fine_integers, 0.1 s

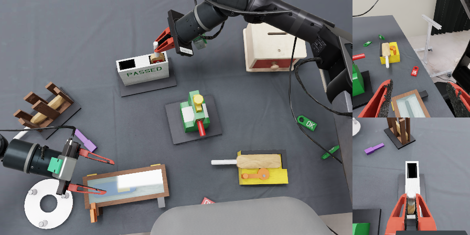R 556 67 211, -5 71 -70, 100 7 0, 12. L 249 214 252, -35 -90 -27, -93 36 1, 56. Camera 211 64 921, 22 -3 -98, -12 -99 0
55562,6739,21083,-16779,-18088,-7079,1173,24947,21407,25246,10928,-15832,8216,5590

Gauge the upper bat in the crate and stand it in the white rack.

55448,6848,19876,-16811,-18101,-6952,0,24945,21397,25242,10944,-15822,8215,5584
